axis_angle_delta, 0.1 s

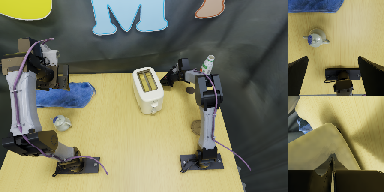R 481 -124 53, 33 75 -57, -37 -45 -81, 0. L 272 352 311, 44 -1 -90, -3 -100 0, 87. Camera -169 -14 923, 53 -2 -84, -3 -100 0

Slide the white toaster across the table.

right position: 0.9 -0.5 1.0; rotation: -0.05 0.25 -0.97 13.8
